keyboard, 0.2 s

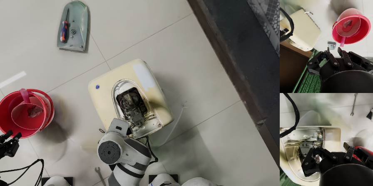R -36 1024 -152, 2 100 1, -90 2 -43, 86. L -438 937 -136, 35 76 55, -94 29 19, 40. Camera 1336, 7 100 3, 100 -7 0

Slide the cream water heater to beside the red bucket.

R> a7 r2 s2 e1 x1
